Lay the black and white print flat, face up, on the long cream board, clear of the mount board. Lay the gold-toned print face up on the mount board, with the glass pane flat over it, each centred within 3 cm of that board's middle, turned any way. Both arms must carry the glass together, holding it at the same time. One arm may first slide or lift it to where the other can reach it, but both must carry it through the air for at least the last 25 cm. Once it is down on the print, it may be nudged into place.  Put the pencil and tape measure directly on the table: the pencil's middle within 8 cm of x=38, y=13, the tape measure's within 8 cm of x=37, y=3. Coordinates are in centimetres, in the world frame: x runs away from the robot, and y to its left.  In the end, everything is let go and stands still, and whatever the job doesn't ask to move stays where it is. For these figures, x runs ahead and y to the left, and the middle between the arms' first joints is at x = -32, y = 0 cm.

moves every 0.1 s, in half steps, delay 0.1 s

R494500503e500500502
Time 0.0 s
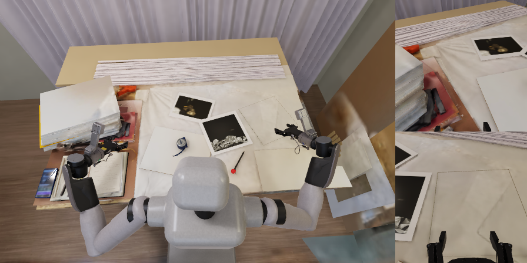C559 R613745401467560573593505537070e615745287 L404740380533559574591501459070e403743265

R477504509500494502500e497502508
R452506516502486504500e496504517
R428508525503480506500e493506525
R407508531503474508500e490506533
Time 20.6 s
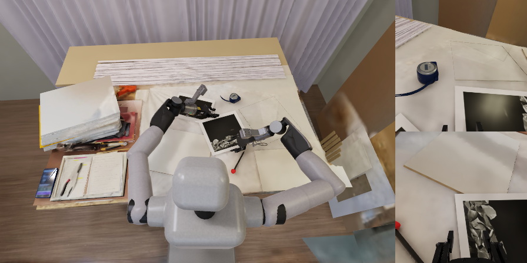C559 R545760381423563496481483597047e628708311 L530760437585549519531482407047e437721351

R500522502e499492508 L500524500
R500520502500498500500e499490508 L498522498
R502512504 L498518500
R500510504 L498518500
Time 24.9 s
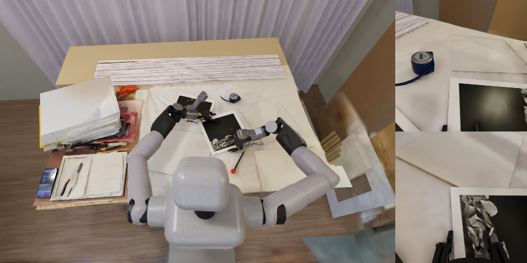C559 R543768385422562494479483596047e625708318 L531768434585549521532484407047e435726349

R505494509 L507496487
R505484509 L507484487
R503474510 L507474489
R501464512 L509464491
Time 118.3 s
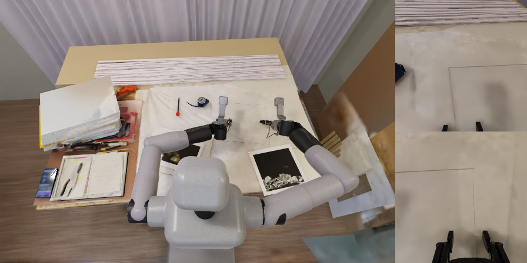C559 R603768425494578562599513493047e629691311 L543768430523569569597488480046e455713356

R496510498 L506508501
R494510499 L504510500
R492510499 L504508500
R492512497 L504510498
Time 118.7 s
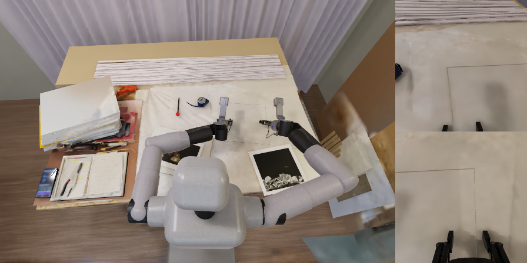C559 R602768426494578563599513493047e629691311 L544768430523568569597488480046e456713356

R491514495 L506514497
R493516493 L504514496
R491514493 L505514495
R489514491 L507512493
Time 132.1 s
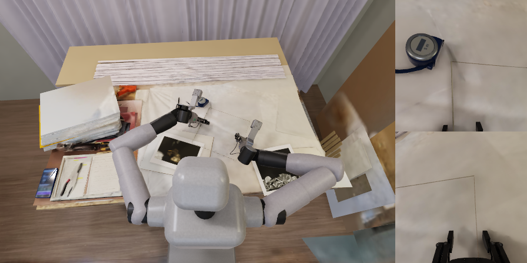C559 R565767400510568573588528462045e625693320 L511768424542584534588472461045e422705351

R491506491496500500493 L496508486498502502493
R489504495 L501506492
R490504497 L505506493
R492504499 L507506491
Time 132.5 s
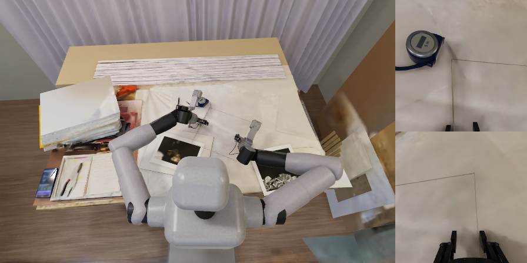C559 R564767399510569572588527461036e624693321 L511768423541584534588473461036e422705351

R492504501 L509506491
R490504501 L511506489e504516500
R488502499503500506500 L513504488495502495500e500520496
R488500499505498511500e505498491 L514502486492504487500
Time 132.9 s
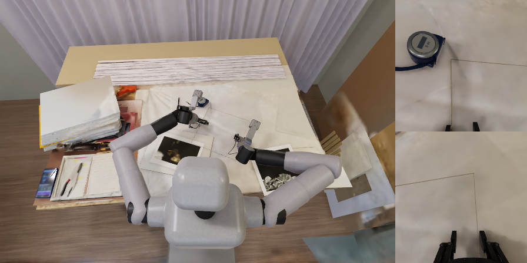C559 R563767400511569572587528460036e624693322 L511768424540585535589474462036e422706351

R490498497508496519500 L513498486487504477500
R500500500500500500500 L500500500500500500500
R500500500500500500500 L500500500500500500500
R491508505 L505500495
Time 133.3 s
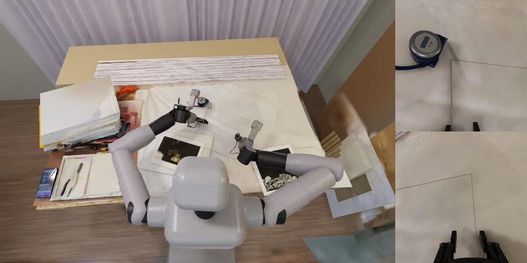C559 R564767400509568573586531460036e625693320 L511768424545583533587468463036e421708350

R494508503
R496508498 L505500495
R496508496 L505500493
R496508496 L505500493
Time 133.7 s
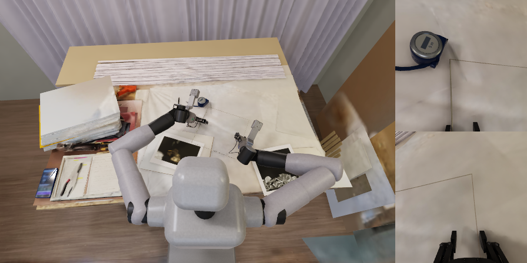C559 R564767401508566574585533460036e625694321 L511768424545583533587467463036e421707350

R493510495496494498500 L507502489498502500500
R491512495494488499500 L506506483498500502500
R489510495494490499500 L508506483
R491510493496496498500 L514504482498504502500
R491510493 L516504484498504498500
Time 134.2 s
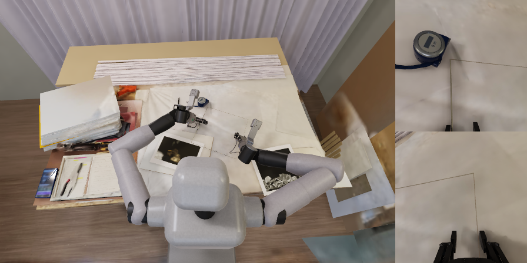C559 R563767402506567574588532464036e625693320 L510768424543583534588469465037e421707350

R489508493498498504500 L516502484496504496500
R489508493501498508500 L516502484495504491500
R489506493501498510500 L516500484493504489500e497520494
R489506491501496512500 L516498484492506487500e495524493
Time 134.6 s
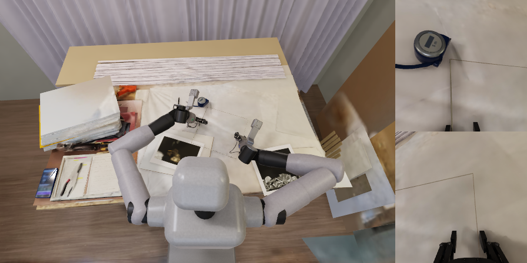C559 R563767402505567574587534463036e626694319 L510768424545583534588467465037e420708349

R489504491502496514500 L518498484492506483500
R491504491504496518500 L518498484491504479500
R491502491506496519500 L518496484489504479500
R491502489506498519500 L518496482489504479500
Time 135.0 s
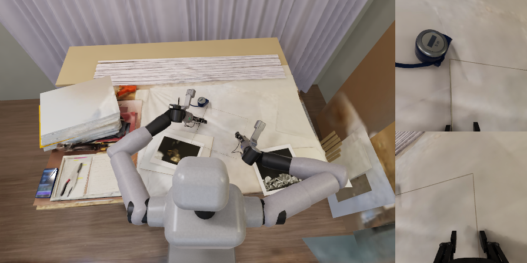C559 R563766402498564577583544465037e628695314 L509767424553579531584457466037e418711348

R491500489505498522500 L518494482489504477500
R489500489507496521500 L518492482487506475500
R489498489507496521500 L518492484487506475500
R489496489507496521500 L518490484489504473500
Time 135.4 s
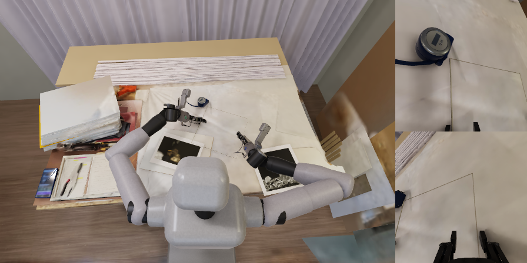C559 R564766402490558580576557468037e631697307 L509766424563573526577444469038e416713346

R489494489507496523500 L518488484489504473500
R489494491509496523500 L516486484489506473500
R489492491509496523500 L516484486489506473500
R491492493511498523500 L516486486489504473500
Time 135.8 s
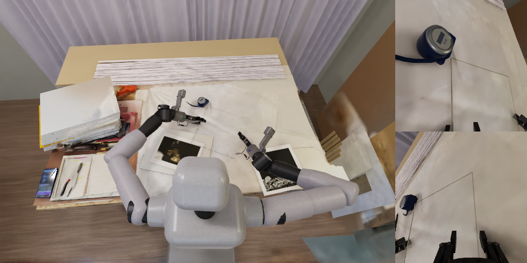C559 R564765401481552583566570472037e633698300 L509765424574564521567431473038e415716344

R493490495511498523500 L517486488491504473500
R494492497509498521500 L513488488491504475500
R500494498508498519500 L505492493491502477500
R500494498508498517500 L505492495492502481500
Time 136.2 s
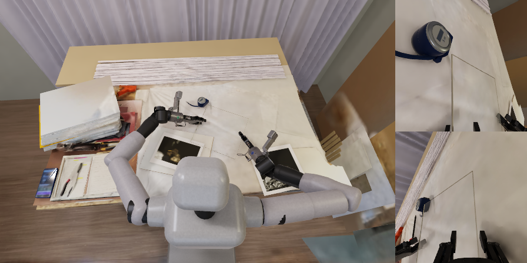C559 R563763401473542586554581477037e634698296 L510763423584551517554419477037e415718343

R502496496508500517500 L505494495492502483500
R500498498505500509500 L506494497497502488500
L505496495
L506494497
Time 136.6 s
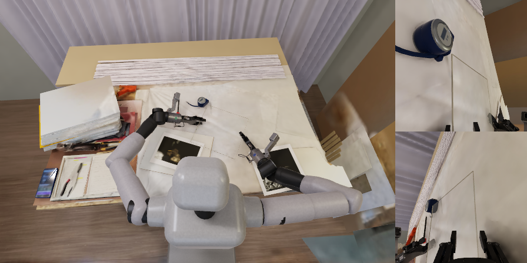C559 R563763400469536588546587481037e634699294 L510763423589544514546413481037e415720343

R498496500 L504494498
R498496500 L504494498
L504494498
L504494498
L506494497
L504496498
L504496498
L504496498
L504496498
L504496498
L504496498
L504496498
L504498498
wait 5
L502498500500500500494
L502498500500500500494
L500500500500500500489
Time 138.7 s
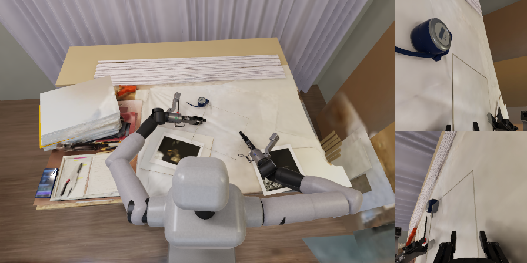C559 R563763400469536588546587481037e634699294 L510762422589543514545413480034e415720343

L500500500500500500489
L500500500500500500489
L498500500500500502489
L498500502500500502490
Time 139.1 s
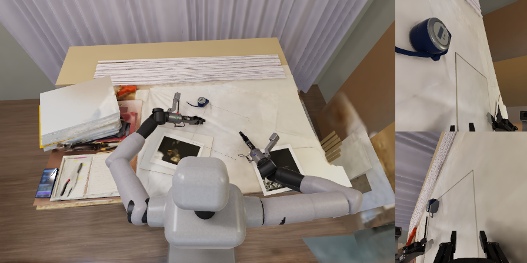C559 R563763400469536588546587481037e634699294 L511762422589543514545413480020e415720343

L498500502500500500494
hold
L496504502
L496504502
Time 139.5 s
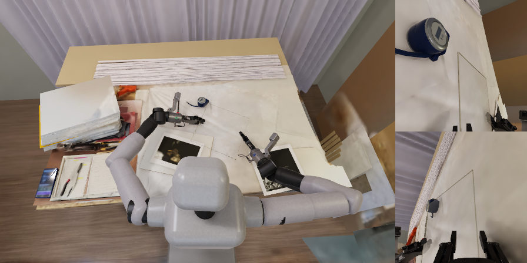C559 R563763400469536588546587481037e634699294 L511762422589543513545413480014e416720343

L496504502
L496504500
L496504500
L496504502
L496504502
L496504500
L496504500
L496504502
L496504502
L496504502
L496504500
L496504500
L496504500
L496504502
R500500500500500500494 L496504502
R500500500500500500494 L496504502
R500500500500500500489 L498504500
R500500500500500500489
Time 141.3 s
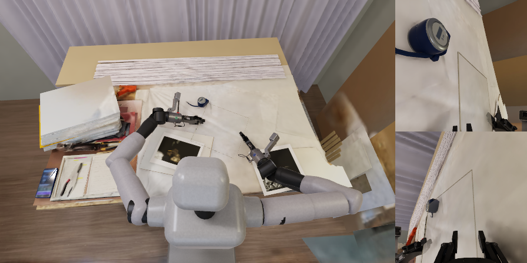C559 R563763400469536588546587481031e634699294 L511762422589543514545413480014e416720343

R500500500500500500489
R498500500500500500489
R498498500500500500490
R498498500500498500494
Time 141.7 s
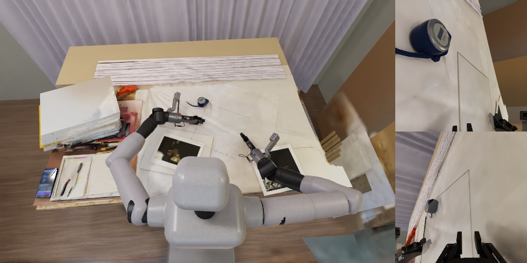C559 R564763400469536588546586481017e634699294 L511762423589543514545413480015e416720343

R496498500
R498496500
R498494500
R498494500
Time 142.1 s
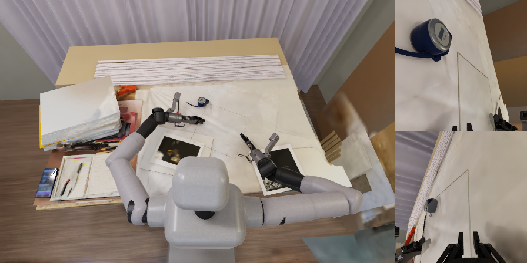C559 R564764400469537588547586480014e634699294 L511762423589543514545413480015e416720343

R498494500
R496494500
R494494503 L502498500
R495494505 L504498500
R493494507 L506496499
R491494507 L508496499
R491494505 L508496499
R492494503 L508496497
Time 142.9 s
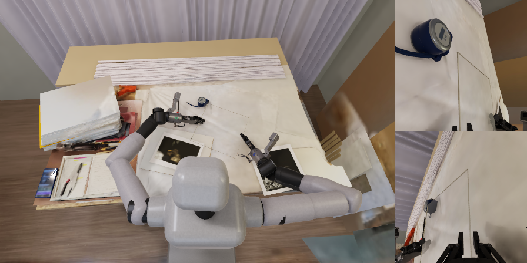C559 R563764401469537588547586480014e634699295 L511762423589544514546413481015e416720343

R494494503 L508496497
R494494503 L506496497
R494494503 L506496497
R494494503 L506496497
R494494503 L506496497
R494494503 L506496497
R494494503 L506496497
R494494503 L506496497
R494494503 L506496497
R494494503 L506496497
R494494503 L506496497
R492486501502498502495 L504488496500500500494
R490480501502498500495 L501482494500500500494
R484472500502496500500 L495474491500498500494
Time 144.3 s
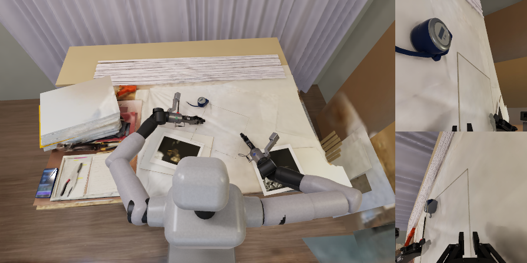C559 R563763401469537588547586480013e634699295 L511762422589544515546413481015e415720342

R480468498502494502500 L491472489500498498504
R477468497502494502500 L488472487502498498500
R479470496502494500500 L488474487502498500500
R477474497502492500500 L486478484500496500500
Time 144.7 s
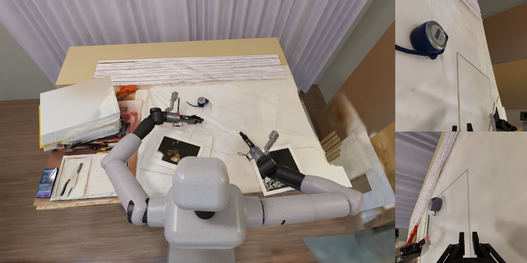C559 R561759401467537587547586481012e634698293 L508758421588544517546413482015e411719340

R473478497502492500500 L484480482500496500500
R473478495500492500500 L482482482502496500500
R473480495500492500500 L482484482502496500500
R473480495502492500500 L482486480500496500500
